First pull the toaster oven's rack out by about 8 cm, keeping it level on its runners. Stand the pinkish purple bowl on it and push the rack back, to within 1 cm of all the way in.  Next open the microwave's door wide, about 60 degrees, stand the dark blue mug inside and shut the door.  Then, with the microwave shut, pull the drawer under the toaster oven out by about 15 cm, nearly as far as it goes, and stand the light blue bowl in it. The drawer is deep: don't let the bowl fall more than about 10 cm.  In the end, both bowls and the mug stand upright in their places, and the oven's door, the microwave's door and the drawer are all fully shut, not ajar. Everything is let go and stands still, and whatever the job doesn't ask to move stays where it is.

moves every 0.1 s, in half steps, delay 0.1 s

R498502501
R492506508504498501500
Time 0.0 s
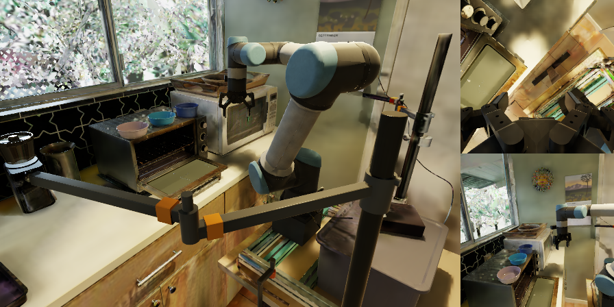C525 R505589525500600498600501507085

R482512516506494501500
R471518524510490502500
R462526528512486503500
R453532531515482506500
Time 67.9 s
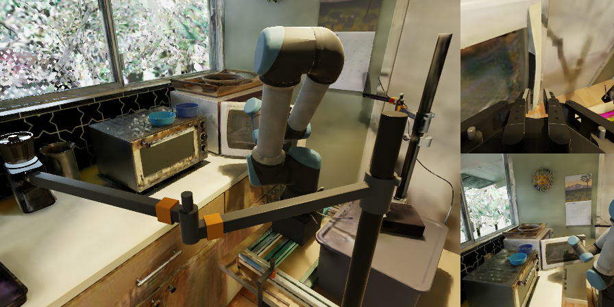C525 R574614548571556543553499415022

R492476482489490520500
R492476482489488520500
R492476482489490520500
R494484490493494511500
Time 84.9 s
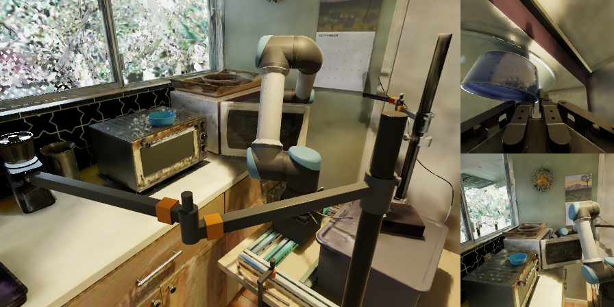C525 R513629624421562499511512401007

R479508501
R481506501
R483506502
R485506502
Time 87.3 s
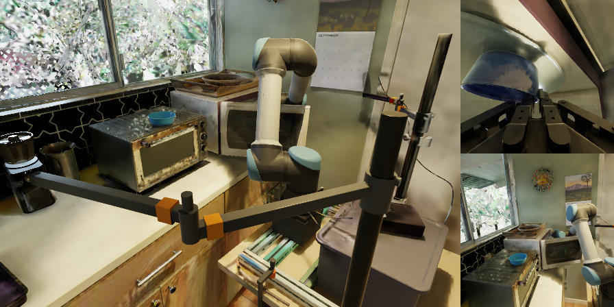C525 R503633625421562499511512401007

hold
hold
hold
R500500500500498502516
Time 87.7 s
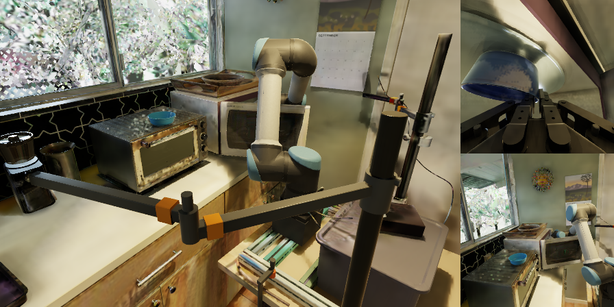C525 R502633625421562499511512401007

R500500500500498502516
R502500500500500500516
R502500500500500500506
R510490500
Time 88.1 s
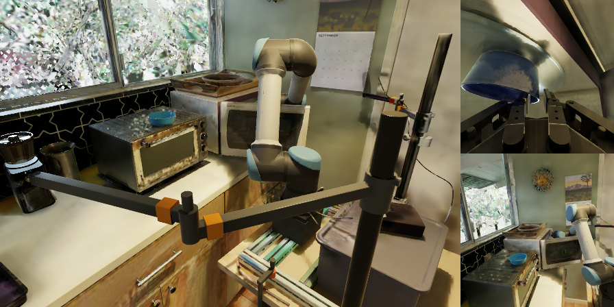C525 R502634625421561498511512401022

R516482500
R518482501
R518480501
R520476501
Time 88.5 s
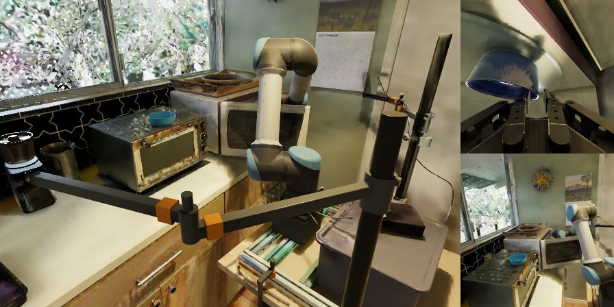C525 R504632625421561497512511401022

R518478502
R520478503
R522476503
R520478503
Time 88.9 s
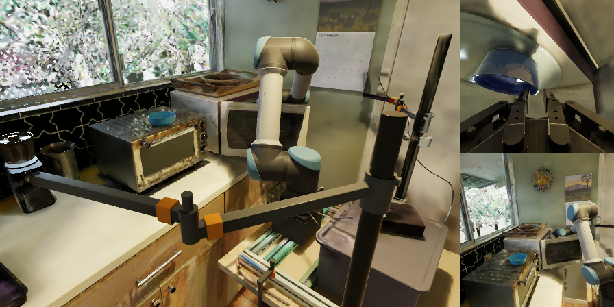C525 R507628625421561497512511401022

R512488501
R506494501
R504494501
R504496501
R502496499
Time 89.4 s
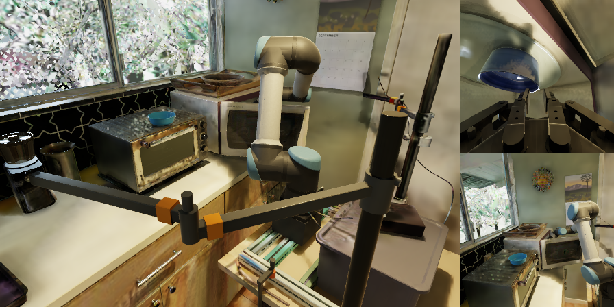C525 R509626625421561498512512401022

hold
hold
hold
hold
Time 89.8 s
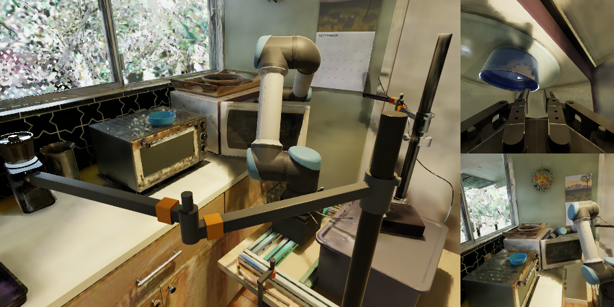C525 R509626625421561498512512401022

R521490497504504493500
R571462487513510474500
R639428473520518452500
R688400457527528435500
R706390444528538431500
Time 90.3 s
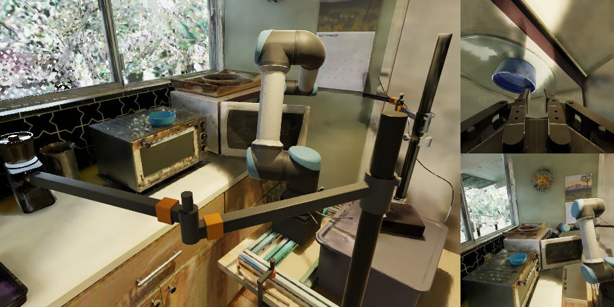C525 R525618622435575509507518402022

R684398441526540438500
R627430456517530459500
R557468477509514482500
R514494495
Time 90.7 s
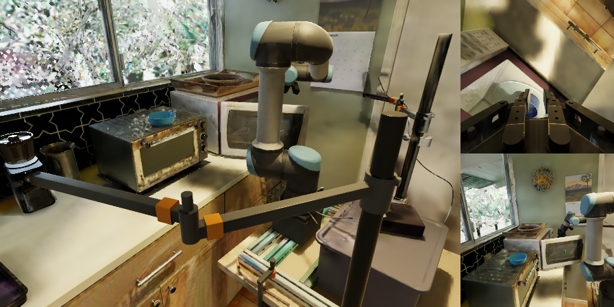C525 R554602613467589531496531405022

hold
hold
hold
R500496494499498496500
R501480469502492484500
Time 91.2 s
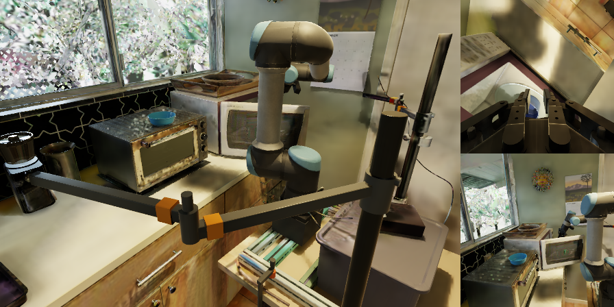C525 R556601612469590532495532405022

R506456435504484466500
R510432402506476450500
R517416374505470437500
R525404350505466429500
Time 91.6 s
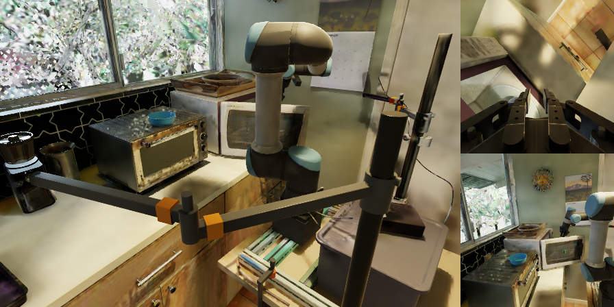C525 R557594602483593532509534406022

R534398333504466425500
R540398324503470424500
R543404327500474428500
R545414338496478433500
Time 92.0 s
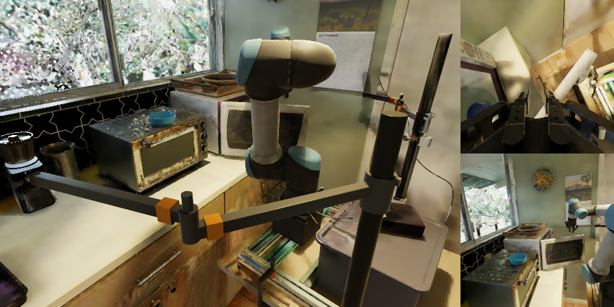C525 R565574569525590536545522413022

R539428359496484443500
R532446388496488458500
R520468429498492475500
R508488469497496489500
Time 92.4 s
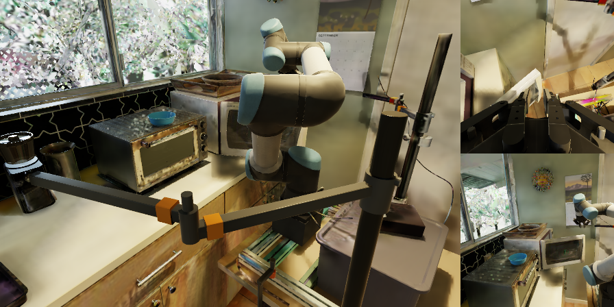C525 R572561545550578538557503418022

R500500492
hold
hold
hold
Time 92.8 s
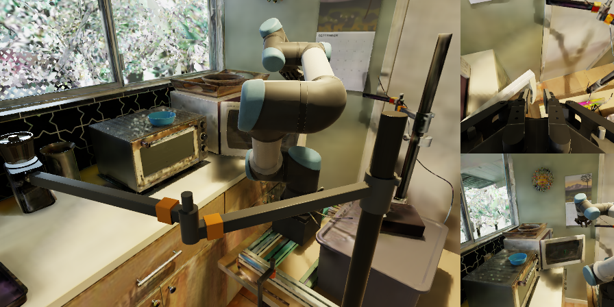C525 R572560542552576537558500419022

R500514506
R505550522500494500500
R511594538500490500500
R514628543500486500500
R514634536500486500500
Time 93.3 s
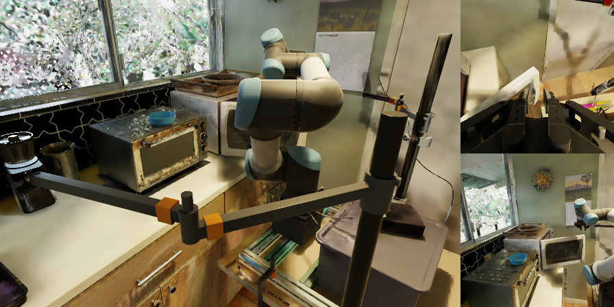C525 R573571546551576540562500421022

R513620524500486500500
R509580513500490500500
R505538505
R501508502
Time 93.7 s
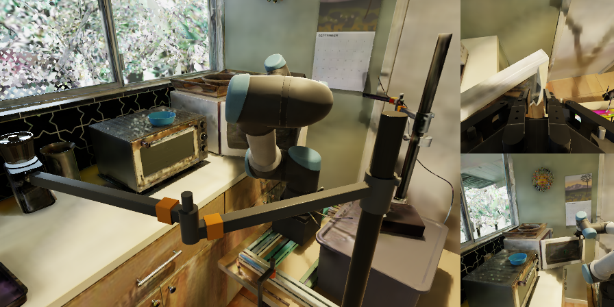C525 R575590551548576544567500426022

hold
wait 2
R502504507
R503508511
R502510515
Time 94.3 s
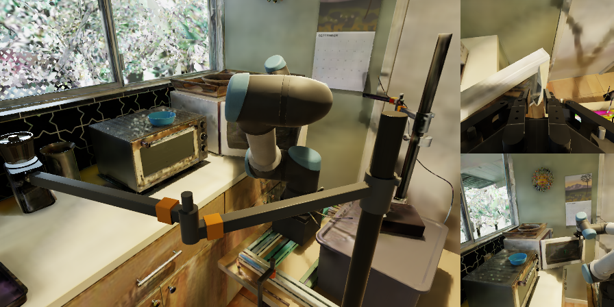C525 R575591551548576544568500426022

R503508513
R502504515
R504502516500498500500
R504500517
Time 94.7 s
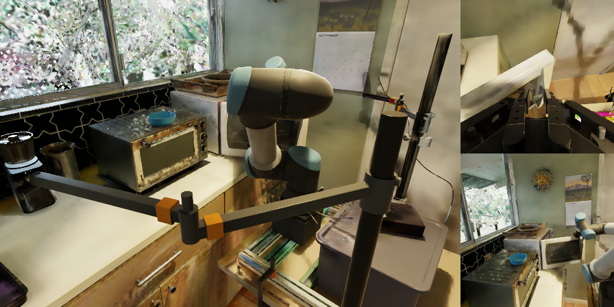C525 R576593554547577543568500426022

R504498517500496500500
R506498524500494500500
R507498529502490500500
R508498533502488500500
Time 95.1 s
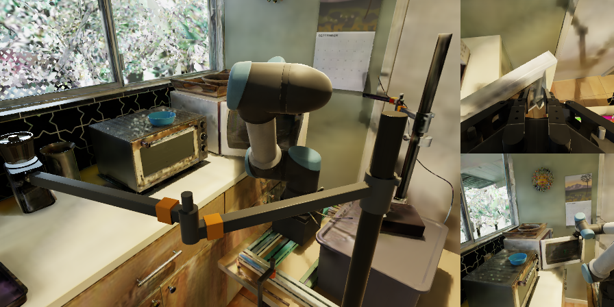C525 R577593557546577545570500429022

R504496524502492500500
R506498524500492500500
R505498528500492500500
R508498535500490500500
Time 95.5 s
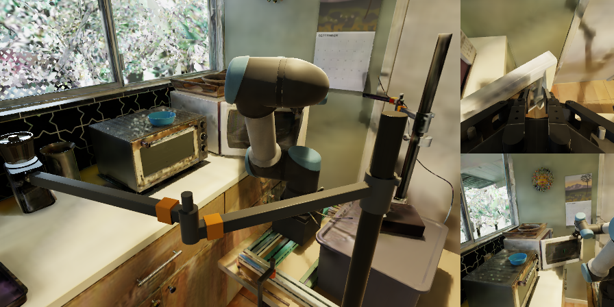C525 R578593562543577548574500433022

R504496524500494500500
R504496524500494498500
R503496528502492499500
R505496536502488500500
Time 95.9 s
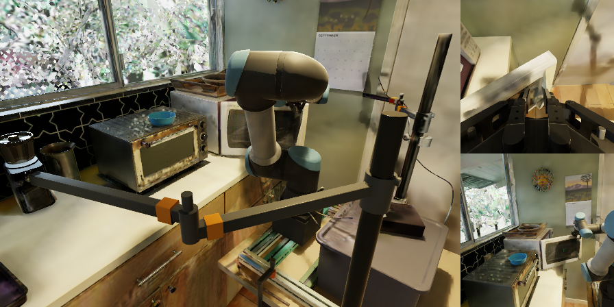C525 R579593567541577549577500436022

R504496526500492500500
R502496525500492500500
R501496527500492500500
R504496534502490500500
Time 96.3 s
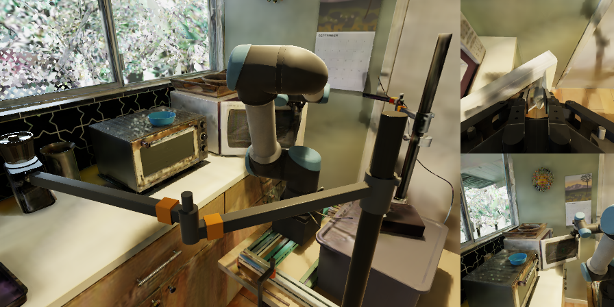C525 R579593571539577551580500440022

R504496526500494500500
R502496525500494498500
R501496527500492498500
R500496533502488500500
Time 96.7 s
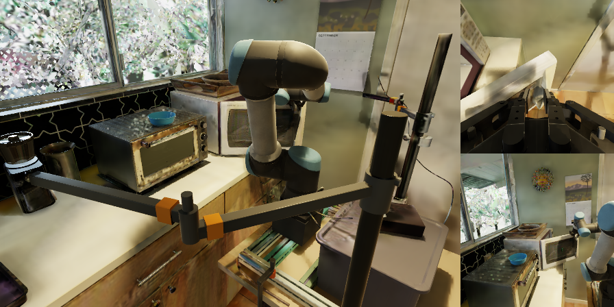C525 R580593576536577553583500445022

R500496525502492500500
R499496527502492500500
R501496529500492498500
R499496535500490500500
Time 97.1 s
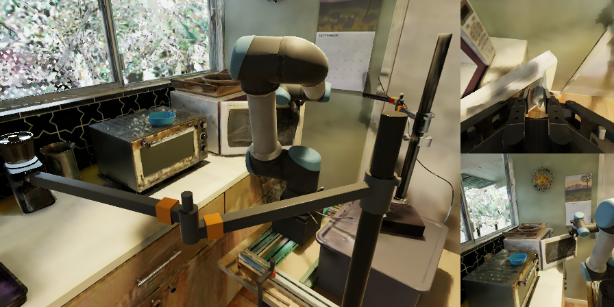C525 R579593581532576556586500450022

R500496525500492500500
R498496524502492500500
R499496529502492500500
R498496534500490500500
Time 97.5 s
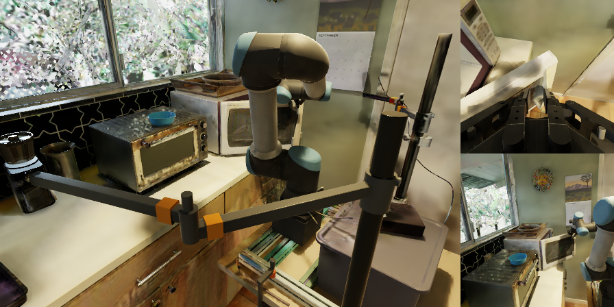C525 R579593586529577557589500455022

R498496524500492500500
R498496524500492498500
R497496528502492499500
R495498536500490500500
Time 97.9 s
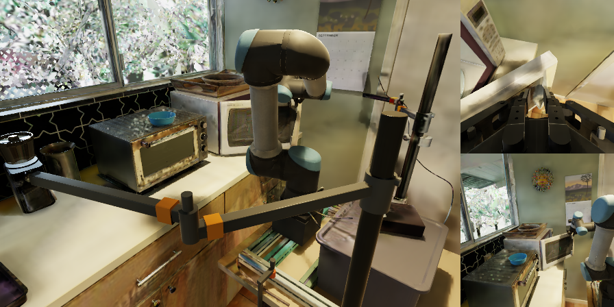C525 R579593591526577559591500459022

R496496526500492500500
R496496526500492500500
R493496527502492500500
R492498533502490500500
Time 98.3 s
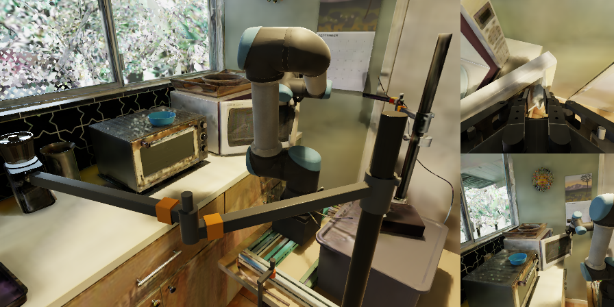C525 R578593596523577560593500464022

R494498525500492500500
R494496525500492500500
R491496527500490500500
R490498532500488500500
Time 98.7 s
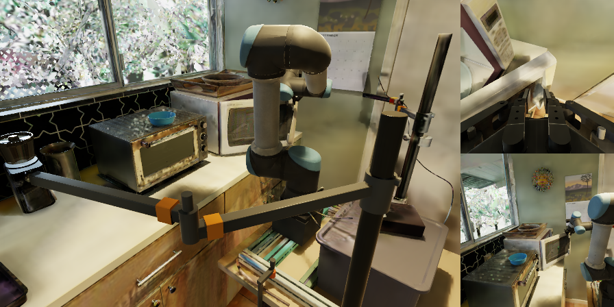C525 R577593600520577561595500469022

R492498525500492498500
R492496525502492499500
R489496528502492500500
R489496534500488500500
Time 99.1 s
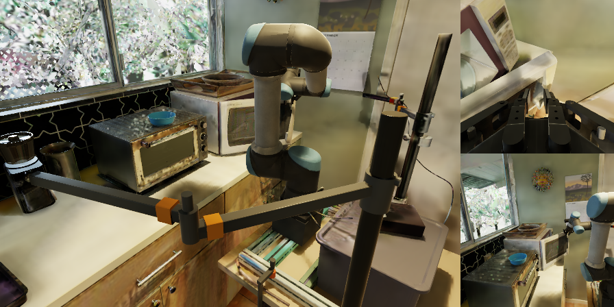C525 R576593605517576562597500474022

R492498525500492500500
R492498523500492500500
R489498526500492500500
R485498533500490500500
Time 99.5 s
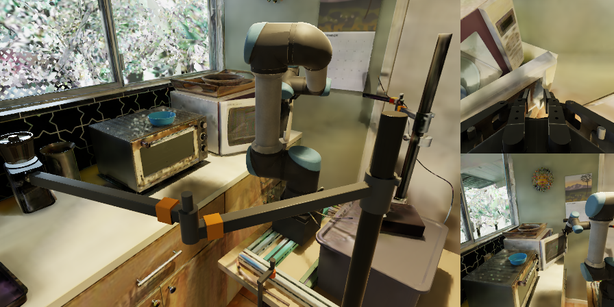C525 R575593610513577563598500479022

R488498524500492500500
R488498522502492500500
R487498526500490500500
R486498532500488500500
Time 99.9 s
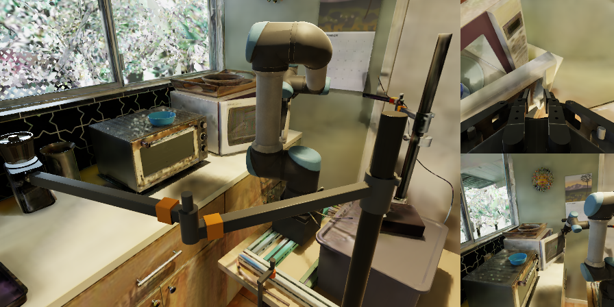C525 R573593614510577564599500485022

R490498524500492500500
R488498522502492500500
R485498525500492500500
R482498532500490500500
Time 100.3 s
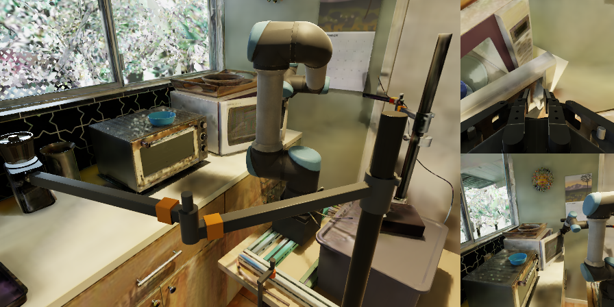C525 R571593618506577564600500490022

R486498523500492500500
R486498521500492500500
R486496523500490500500
R482498531500490500500
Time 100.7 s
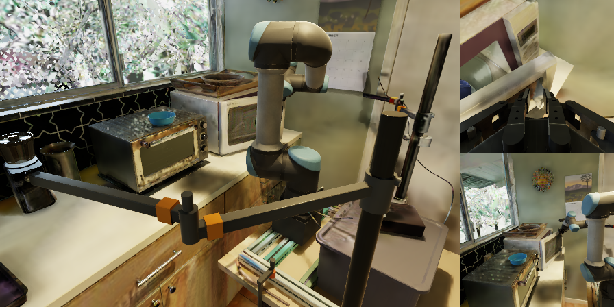C525 R568592623503577564600500495022

R486498521502492500500
R484500521500492500500
R483498525500490500500
R480500530500490500500
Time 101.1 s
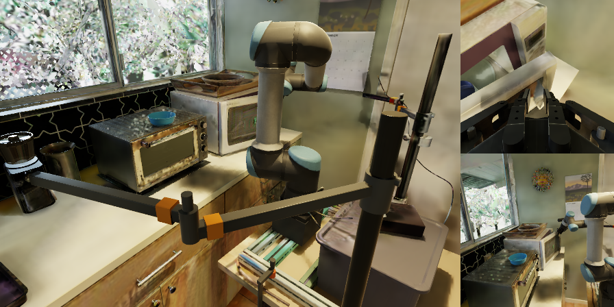C525 R566592627499577564600500501022

R486498521502492500500
R485498519500492500500
R484498521500492500500
R481498526500490500500
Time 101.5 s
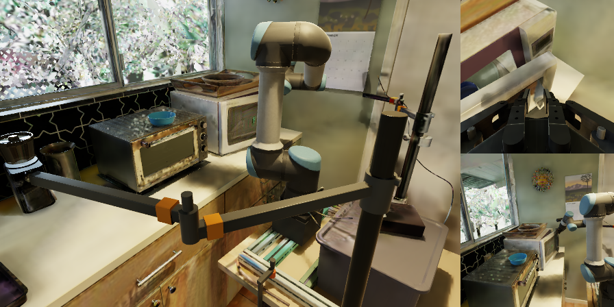C525 R563592631496577564600500506022

R484500523500492500500
R485498519500492498500
R485500517500494500500
R486498515500494500500
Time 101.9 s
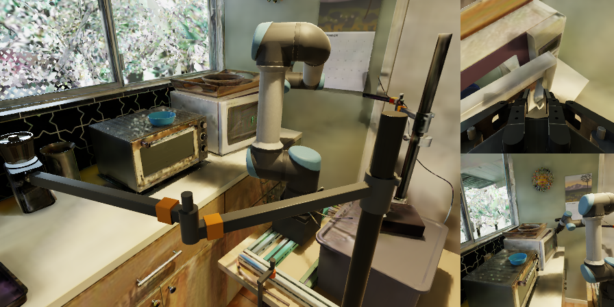C525 R561592634493577564599500511022

R486498515500494500500
R486498513500494500500
R488498514
R489500510500496500500
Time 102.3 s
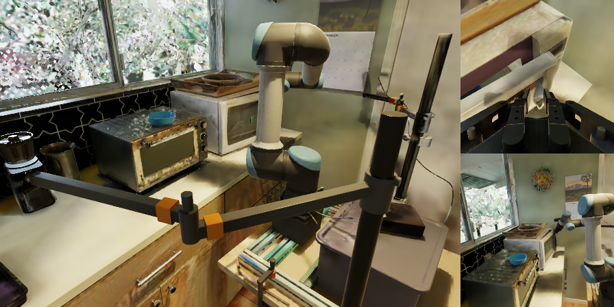C525 R559592637491577564599500514022

R489498510
R489498510500496500500
R489498510502496500500
R492498508
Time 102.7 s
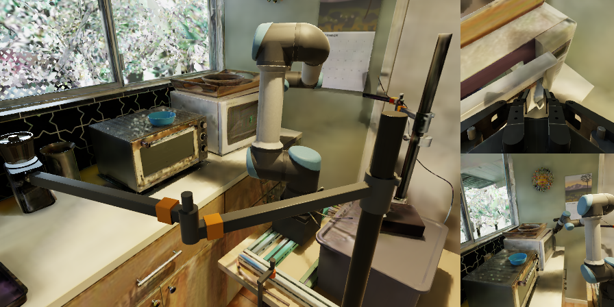C525 R558592638490577563599500516022

R492498508502496500500
R492498508
R490500506
R492500506500498500500
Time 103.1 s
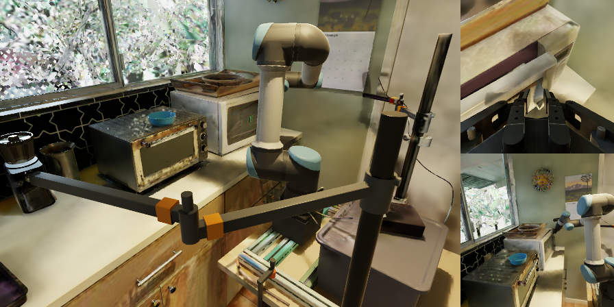C525 R557592639489576564598500517022

R492498506
R492498506500496500500
R493498504
R492500506
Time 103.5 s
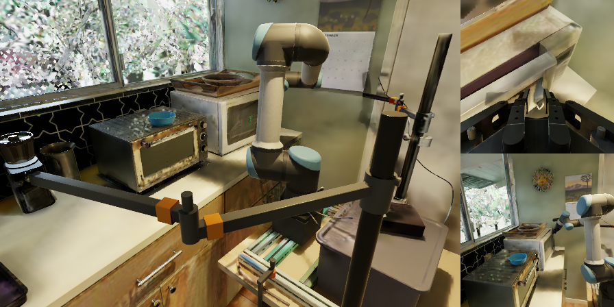C525 R556592640488576564598500519022

R494500507
R492500506500498500500
R495498505
R495498505500496500500
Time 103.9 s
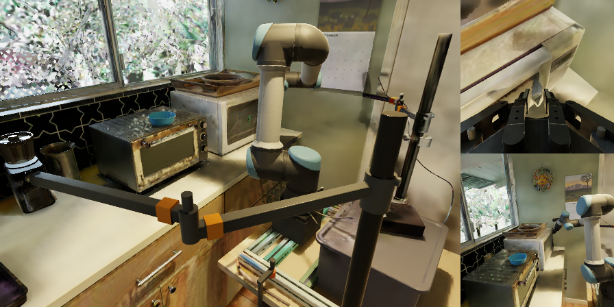C525 R555592641488576563598500520022

R495500505
R495500503
hold
hold
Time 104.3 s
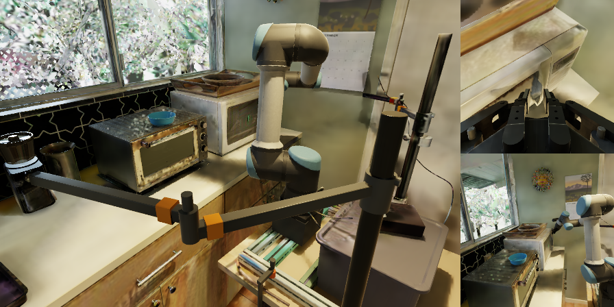C525 R555592641487576563598500521022

hold
R505492495
R514486487
R516484485
R516484485
R518484484
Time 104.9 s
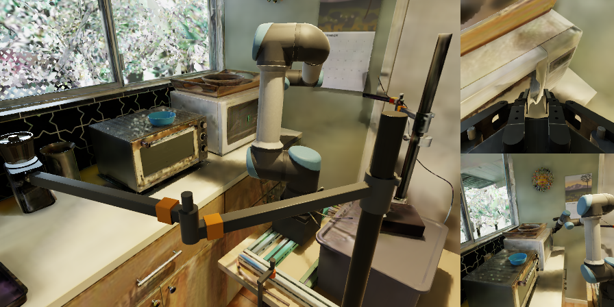C525 R557590640487576563598500521022

R518484484
R511490490
R503496495
hold
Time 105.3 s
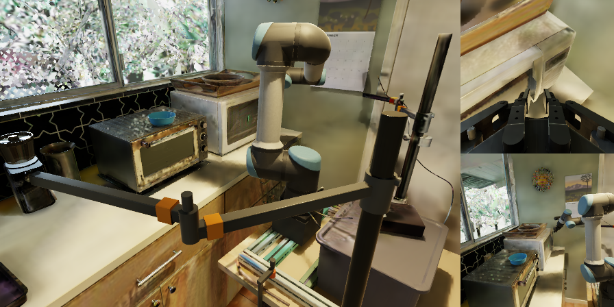C525 R559588638487576563598500521022

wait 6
R483504487498500500500
R436514453492502500500
R375528397484504498500
R327540337479504495500
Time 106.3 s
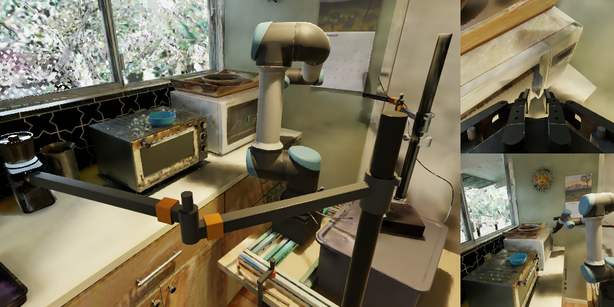C525 R552590632487578561598500520022

R313552284476506490500
R327564246477506486500
R398542330486504490500
R427546325490504489500
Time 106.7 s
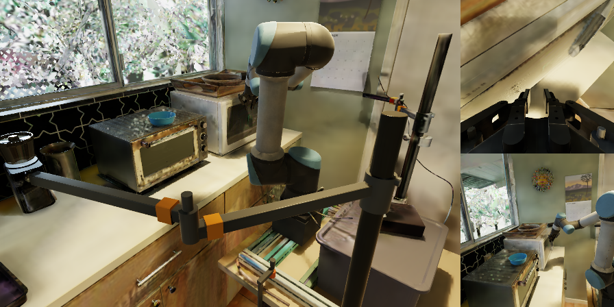C525 R521599594494587549599497517022

R443556300494504484500
R447572245493504478500
R481562289499502479500
R501550341502502484500
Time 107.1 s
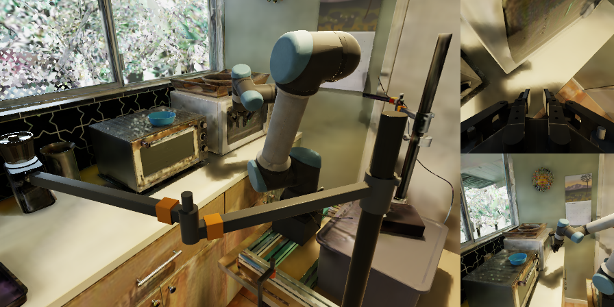C525 R511610556505589545598487515022

R506532403502500490500
R504512458
R500502490
hold
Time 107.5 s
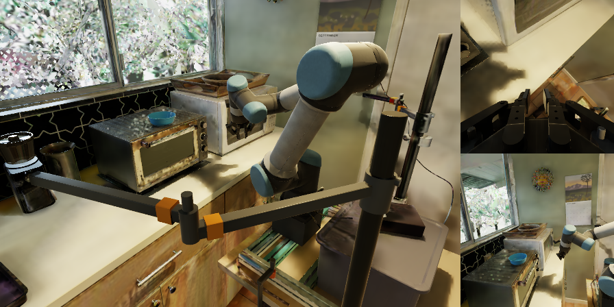C525 R512615539510588546597481514022

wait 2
R494502499
R482506491499492496500
R463514482498482493500
R443520473497472489500
